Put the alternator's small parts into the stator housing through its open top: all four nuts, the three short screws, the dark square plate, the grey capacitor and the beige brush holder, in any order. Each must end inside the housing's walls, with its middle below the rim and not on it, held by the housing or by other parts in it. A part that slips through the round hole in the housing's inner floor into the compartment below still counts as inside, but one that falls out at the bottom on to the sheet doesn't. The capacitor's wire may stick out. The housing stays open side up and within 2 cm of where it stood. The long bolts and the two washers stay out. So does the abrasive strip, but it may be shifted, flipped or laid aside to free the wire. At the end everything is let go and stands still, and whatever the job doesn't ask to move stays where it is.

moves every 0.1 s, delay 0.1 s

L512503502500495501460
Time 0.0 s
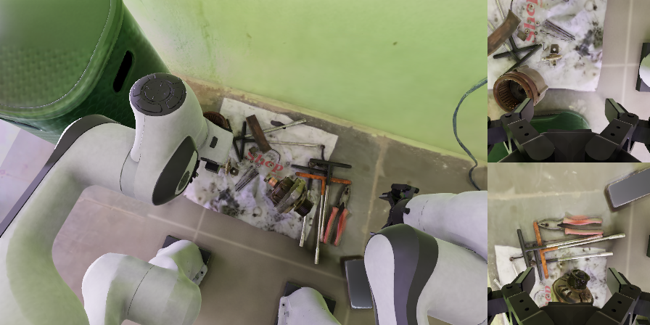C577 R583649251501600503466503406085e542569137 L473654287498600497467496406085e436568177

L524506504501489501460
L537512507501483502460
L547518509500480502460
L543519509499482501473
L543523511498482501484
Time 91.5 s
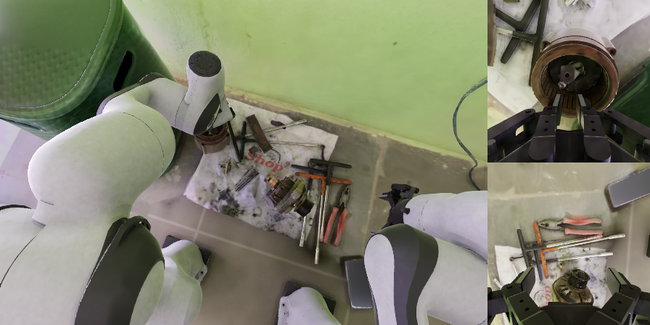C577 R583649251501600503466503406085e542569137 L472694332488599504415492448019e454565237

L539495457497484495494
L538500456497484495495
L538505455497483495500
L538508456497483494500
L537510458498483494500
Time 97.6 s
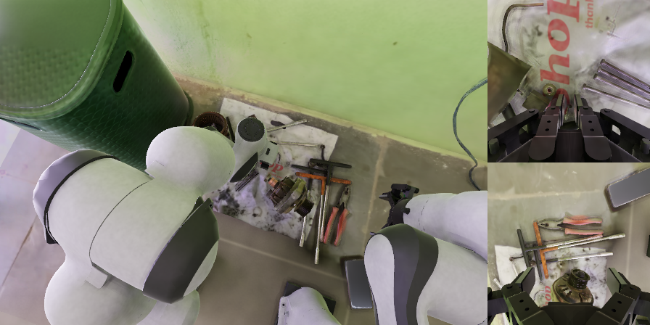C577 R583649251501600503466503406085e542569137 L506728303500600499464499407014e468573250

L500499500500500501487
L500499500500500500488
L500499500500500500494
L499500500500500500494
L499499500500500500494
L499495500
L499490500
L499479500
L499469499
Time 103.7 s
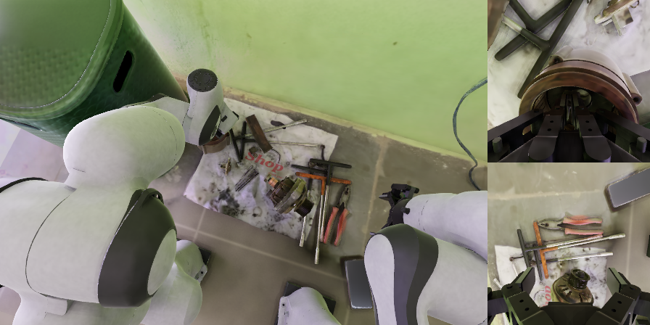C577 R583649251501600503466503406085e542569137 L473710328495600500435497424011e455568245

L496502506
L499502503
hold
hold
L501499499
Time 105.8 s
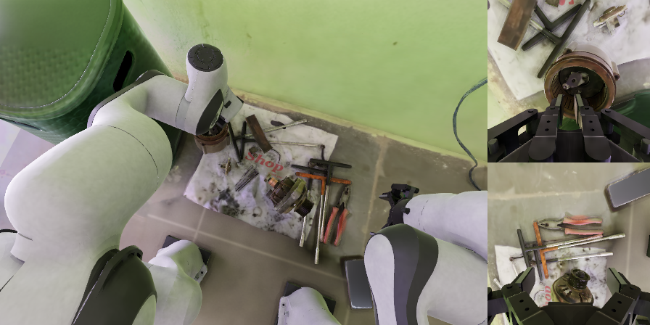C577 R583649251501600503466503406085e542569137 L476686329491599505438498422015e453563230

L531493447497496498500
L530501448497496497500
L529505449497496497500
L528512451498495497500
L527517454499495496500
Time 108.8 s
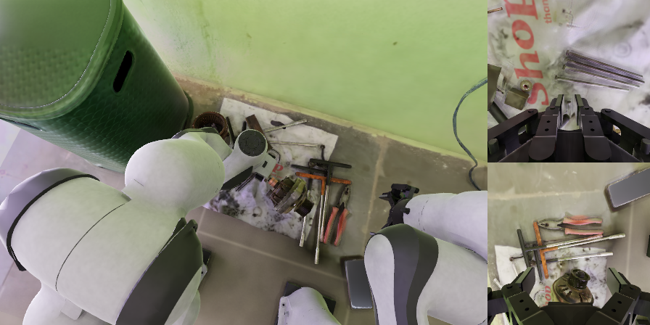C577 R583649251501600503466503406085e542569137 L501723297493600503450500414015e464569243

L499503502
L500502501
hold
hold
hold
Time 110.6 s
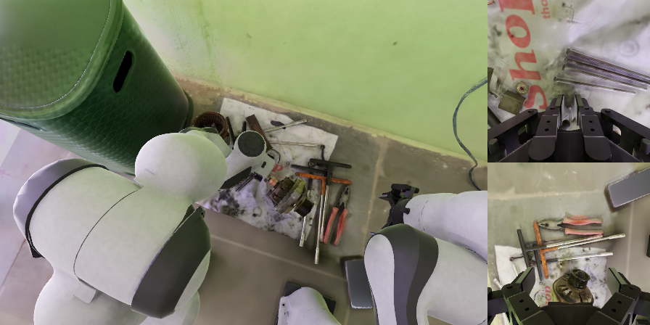C577 R583649251501600503466503406085e542569137 L501727297493600503450500414015e466571247

L500502501
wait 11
L500501500
L500499500
L500499500500499500485
L500499500500499500485
L500499501500499500486
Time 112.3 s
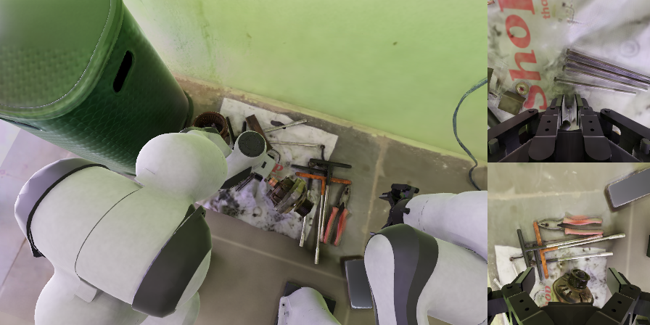C577 R583649251501600503466503406085e542569137 L501727297493600503450500414010e466571247

L500498500500500500495
L500498499500500500494
L500498499500500500494
L498496497
L496495494
L493492490
L489489486
L488482485
L488474485
L489467487
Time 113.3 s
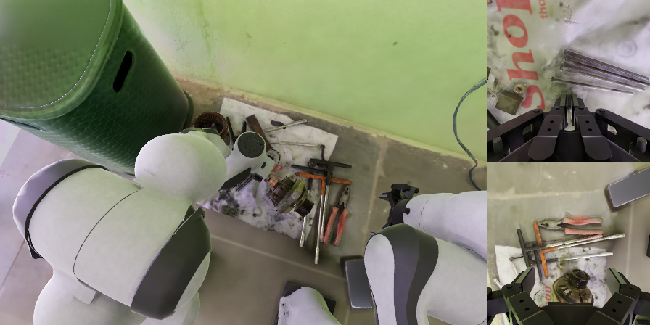C577 R583649251501600503466503406085e542569137 L500727296493600503450499413006e466571246

L490462488
L489460488
L489460488
L489469488
L489477487
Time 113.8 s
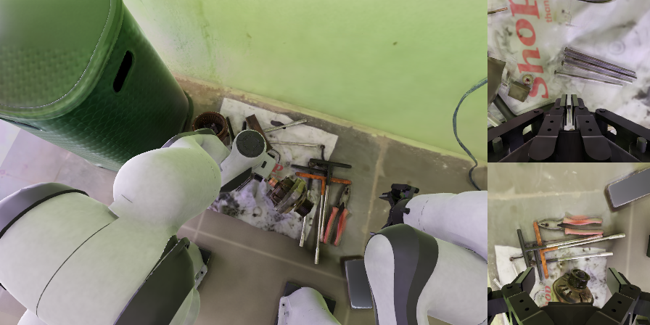C577 R583649251501600503466503406085e542569137 L500718296494600505451501413006e462566238

L489485487
L489490487497501501494
L490491487497501501494
L491491488497501501494
L492490491
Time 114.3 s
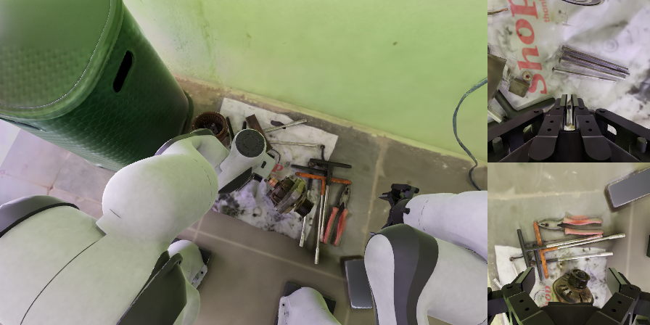C577 R583649251501600503466503406085e542569137 L499716295493600504450500413006e461565235

L494491494
L497492498
L499496499
hold
L502502501
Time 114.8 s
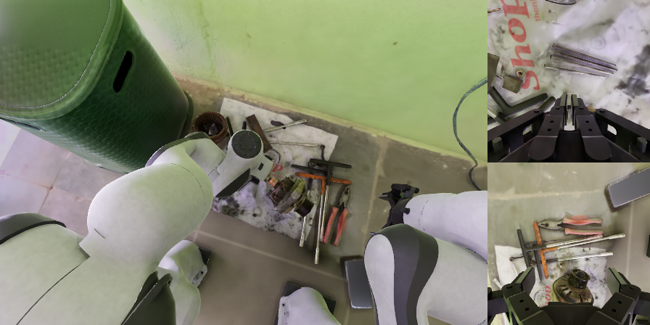C577 R583649251501600503466503406085e542569137 L497713293493600503450499413006e459563230

L502503501
L502503501
L502503501
L502503501
L502503501
L502503501
L502503501
L501490503
L499477506499499499494
L492460517
L485444527500500498494
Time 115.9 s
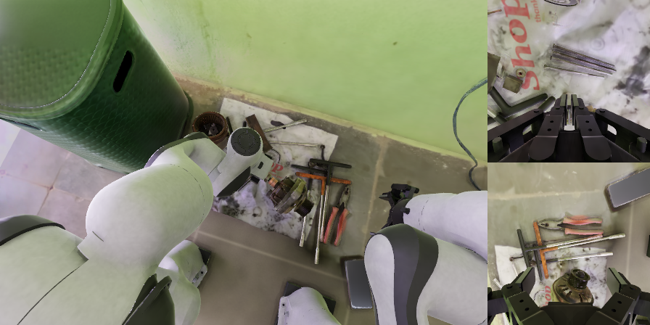C577 R583649251501600503466503406085e542569137 L497711293493600501451498413006e458563229

L477443535
L472449538
L470459538502499499494
L478474526
L479482527500499499494
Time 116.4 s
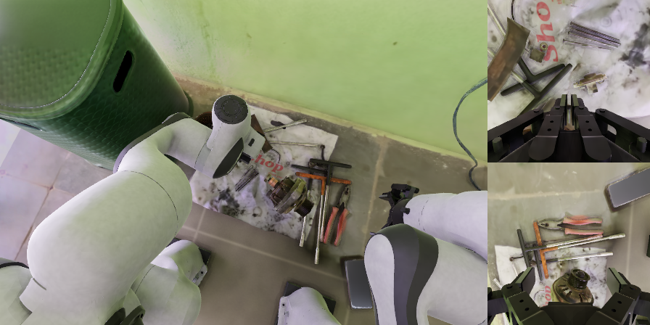C577 R583649251501600503466503406085e542569137 L490695306495600501450499413006e453561221

L478486530
L474486536499499499494
L479490531
L478498534
L478505537499499499494
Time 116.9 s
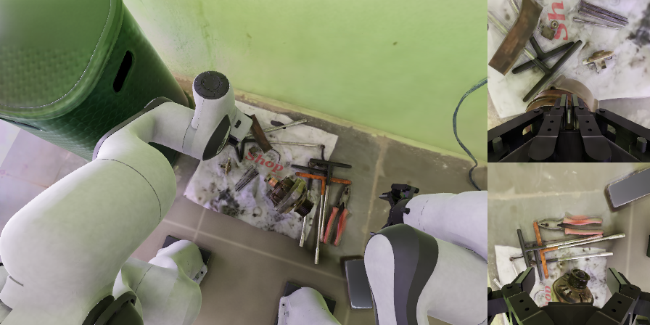C577 R583649251501600503466503406085e542569137 L483690315497600501451500413006e452561223

L475509541
L480508534
L482519530499499499494
L487526526
L489529523
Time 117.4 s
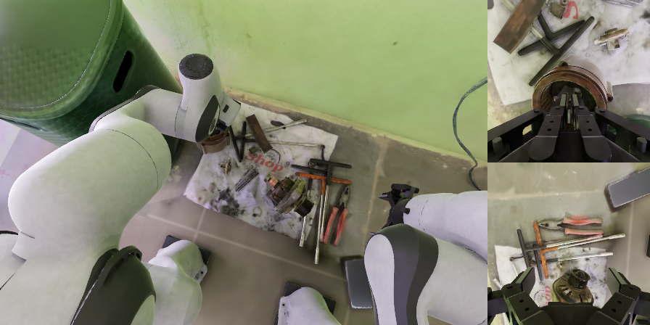C577 R583649251501600503466503406085e542569137 L476693325498600500451499413006e453563232

L491530519
L494528515
L496524512
L496519511
L496514510
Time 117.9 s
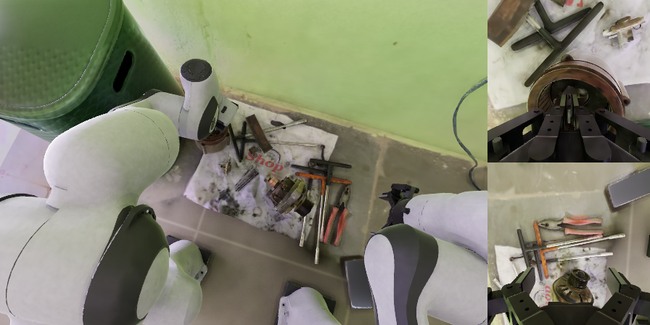C577 R583649251501600503466503406085e542569137 L474704328499600498451498413006e454566241

L496510510
L496509510
L496509510
L496510510
L496509510
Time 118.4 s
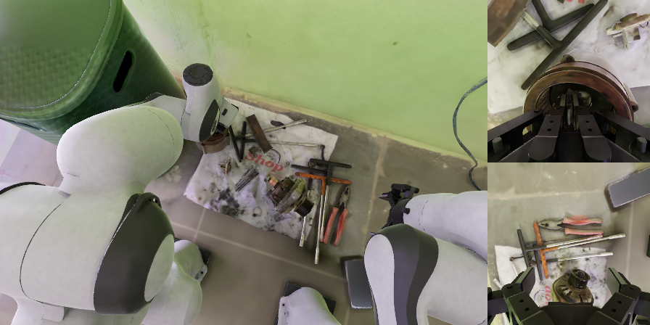C577 R583649251501600503466503406085e542569137 L474708328499600498451498413006e455568244

L496506509
L496503509
L496501510502499499514
L496500510502499499505
L496500510502500500505
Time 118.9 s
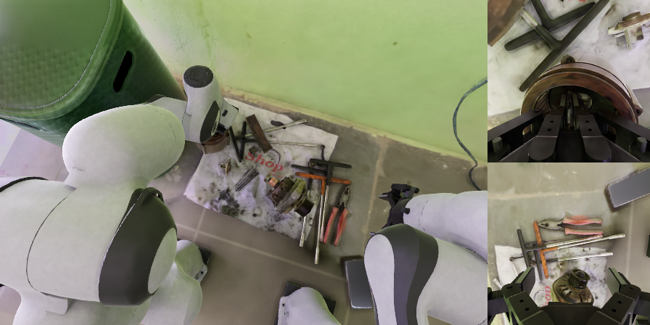C577 R583649251501600503466503406085e542569137 L474709328499600498451498413011e455569246

L496501508502500500495
L498502505
L499502502
hold
hold
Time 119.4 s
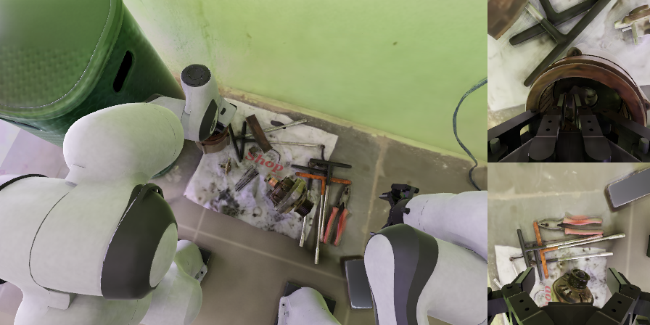C577 R583649251501600503466503406085e542569137 L473710330499600500452499412011e455569247

hold
hold
L500485500
L500472499
L501458497500494502500
L502448493500488504500
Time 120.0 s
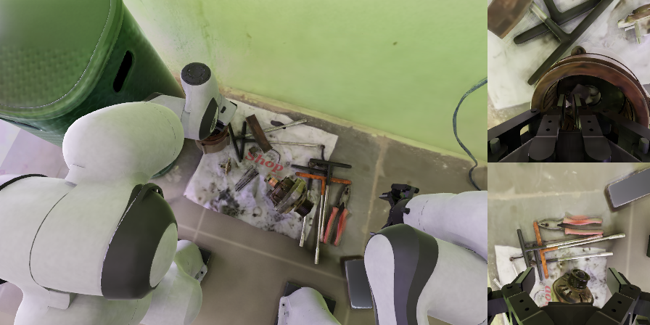C577 R583649251501600503466503406085e542569137 L473708332500600501452500412011e455569246

L513450485501481506500
L523458478502477508500
L533474472501475509522
L538488468501474510522
L537500467500474511520
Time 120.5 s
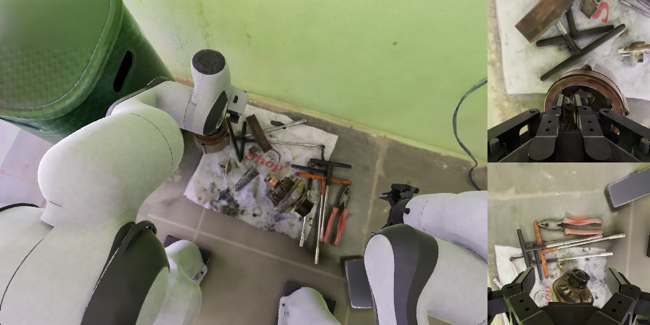C577 R583649251501600503466503406085e542569137 L481695330495600502474500403018e455565237

L535506468500473511508
L532511472500473511500
L531516476500473511500
L530521480499473512500
L530525483498473512500
